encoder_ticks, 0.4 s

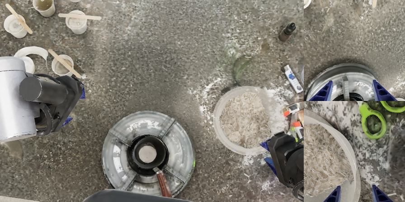R joints -45 -97 72 -128 -60 30 29, 306 -278 67, 36 21 -91, -79 -46 -41, 39. L joints -51 69 -32 -134 76 92 -45, 325 168 187, 23 -11 -97, 87 -42 26, 51. Camera 140 -26 1048, 25 4 -97, 14 -99 0
1532,941,2873,594,1366,2384,2374,39,1472,2828,1680,526,2909,3093,1533,51

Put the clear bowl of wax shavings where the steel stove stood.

1541,992,2879,636,1398,2388,2387,35,1472,2828,1680,526,2909,3093,1533,52
